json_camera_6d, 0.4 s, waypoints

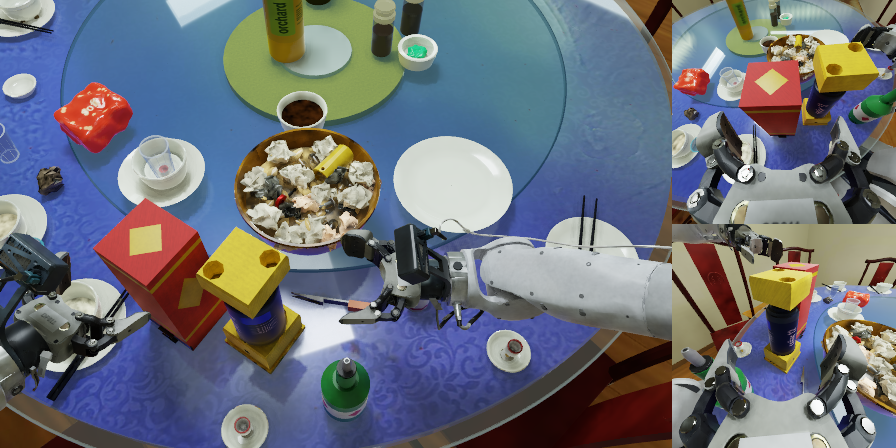R 2 78 744, -100 0 0, 0 -85 52, 115. L -283 78 678, 50 -47 73, 83 48 -26, 125. Camera 900, 0 -52 -85
{"right": {"position": [0.002, 0.078, 0.744], "rotation": [0.000, -0.520, -0.854, 0.000, -0.854, 0.520], "gripper": 0.115}, "left": {"position": [-0.283, 0.078, 0.678], "rotation": [0.229, -0.737, -0.636, 0.835, 0.484, -0.261], "gripper": 0.125}}

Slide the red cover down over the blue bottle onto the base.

{"right": {"position": [0.002, 0.077, 0.744], "rotation": [0.000, -0.519, -0.855, 0.000, -0.855, 0.519], "gripper": 0.116}, "left": {"position": [-0.303, 0.092, 0.694], "rotation": [0.172, -0.696, -0.697, 0.830, 0.484, -0.278], "gripper": 0.126}}
